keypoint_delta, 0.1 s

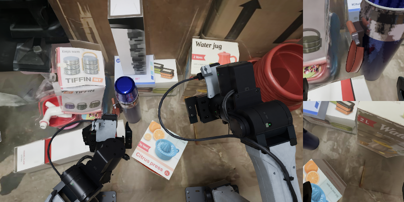R 151 550 208, -16 86 48, 95 1 31, 98. L -130 663 165, 0 54 84, 100 5 -4, 98. Camera 870, 0 94 35, 100 0 0

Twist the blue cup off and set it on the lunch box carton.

R464496498494493506491492514 L526515496487447533487458512
